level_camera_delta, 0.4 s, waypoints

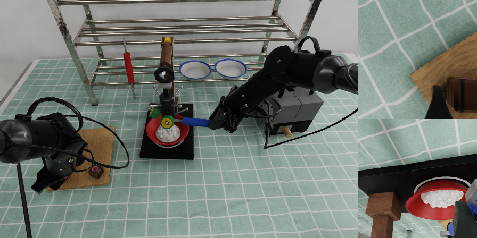R 88 420 389, -53 84 13, -25 0 -97, 20. L -291 495 287, -38 90 20, 46 0 89, 43. Camera 528, 0 72 69, 100 1 0

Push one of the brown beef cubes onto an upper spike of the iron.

R500500500501500501480 L500504501500500498485
